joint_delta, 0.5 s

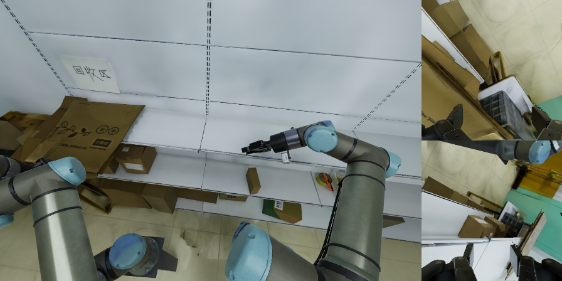R joints 59 -108 103 -52 -43 -69, 380 -147 619, 6 82 -56, -43 53 73, 50. L joints 126 -127 113 -103 -83 -16, 173 636 632, 29 38 -88, -81 59 -2, 87. Camera -56 1 1184, 65 2 -76, 7 -100 3

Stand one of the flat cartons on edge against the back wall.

R529529496535526466500 L557502500497496499500
